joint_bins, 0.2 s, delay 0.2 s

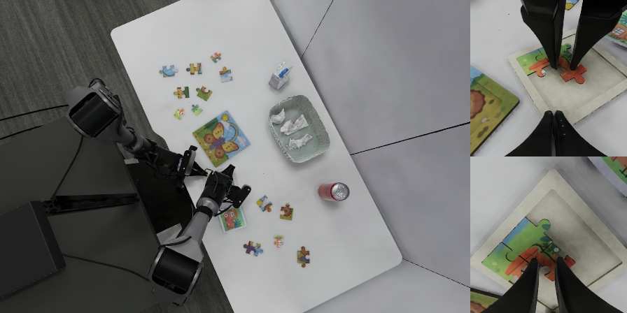R joints 42 111 -61 -1 45 100, 248 -88 24, 1 1 -100, -84 -54 -1, 13. L joints -66 118 -31 -28 -46 7, 204 -26 15, 58 -57 -59, -70 -71 -1, 0. Camera 275 -124 1032, 5 10 -99, 91 -40 1

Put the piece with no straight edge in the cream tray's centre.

129 128 132 128 124 129 0 128 128 128 128 128 128 0
